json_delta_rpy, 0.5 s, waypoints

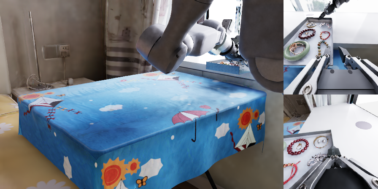R 385 -621 103, 80 -3 -60, -4 -100 0, 2. L 296 -371 108, -4 -87 -50, -100 3 2, 28. Camera -334 725 340, 74 -61 -29, -64 -77 0

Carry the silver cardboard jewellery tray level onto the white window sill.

{"right": {"position": {"x": -2.1, "y": -31.8, "z": 1.8}, "rotation": {"roll": -0.2, "pitch": 0.2, "yaw": -0.2}, "grip": 0.00}, "left": {"position": {"x": 3.5, "y": 63.2, "z": 56.2}, "rotation": {"roll": -0.1, "pitch": -0.2, "yaw": 0.1}}}
